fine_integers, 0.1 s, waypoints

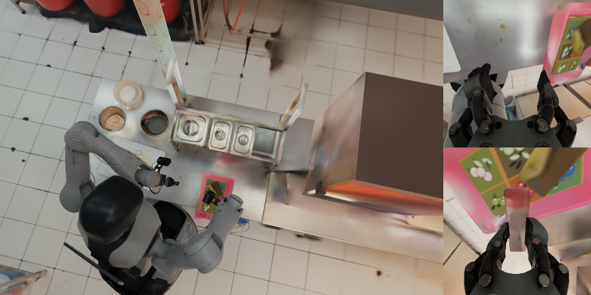R 319 -322 130, -2 15 -99, 100 0 -2, 26. L 268 -15 166, 20 -24 -95, 33 -90 30, 73. Camera 269 -334 1607, 21 13 -97, 54 -84 0
31934,-32210,13021,-21358,-21363,-1411,2634,26755,-1539,16649,28086,5172,2230,7339

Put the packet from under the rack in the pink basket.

27668,-26464,13086,-20502,-22420,-1470,0,26730,-1639,16665,28083,5167,2225,7417
